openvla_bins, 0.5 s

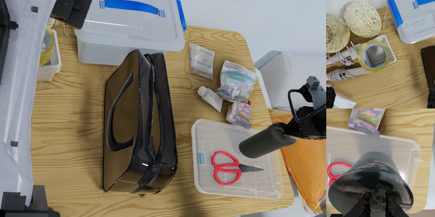R 312 53 785, -43 26 86, 90 8 43, 17. L -181 -165 477, -28 -7 96, 90 33 29, 94. Camera 718, 39 -40 -83

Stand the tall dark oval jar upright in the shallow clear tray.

126 130 131 128 128 128 0 128 128 128 128 128 128 255
